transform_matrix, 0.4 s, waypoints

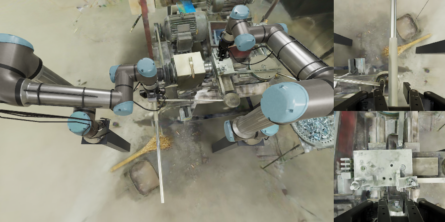R 432 -299 994, -1 0 -100, -99 -13 1, 26. L 162 105 976, 1 0 -100, -10 99 0, 40. Camera -237 12 1846, 34 2 -94, 1 -100 -2
right matrix: 0.135 -0.991 -0.007 0.432 -0.991 -0.135 0.001 -0.299 -0.002 0.006 -1.000 0.994; gripper: 0.026
left matrix: -0.995 -0.101 0.005 0.162 -0.101 0.995 -0.003 0.105 -0.005 -0.004 -1.000 0.976; gripper: 0.040

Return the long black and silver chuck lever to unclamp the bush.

right matrix: 0.163 -0.987 0.002 0.416 -0.987 -0.163 -0.002 -0.274 0.003 -0.002 -1.000 1.001
left matrix: -0.995 -0.101 0.005 0.162 -0.101 0.995 -0.004 0.105 -0.005 -0.005 -1.000 0.976
